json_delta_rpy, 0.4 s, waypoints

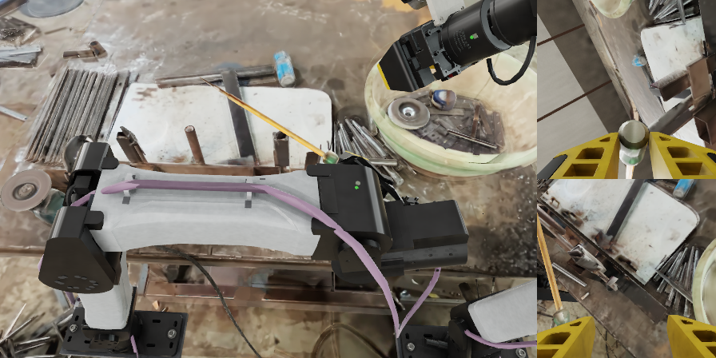R 270 -135 384, 43 49 -76, 67 -74 -10, 48. L 177 -72 274, 90 -3 -43, -39 35 -85, 19. Camera -146 2 712, 57 6 -82, 6 -100 -3

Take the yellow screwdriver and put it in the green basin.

{"right": {"position": {"x": -25.7, "y": 52.1, "z": -6.7}, "rotation": {"roll": -4.6, "pitch": -3.7, "yaw": 4.9}, "grip": 0.43}, "left": {"position": {"x": 8.0, "y": -44.6, "z": 15.1}, "rotation": {"roll": 14.5, "pitch": -6.0, "yaw": -15.4}, "grip": 0.13}}
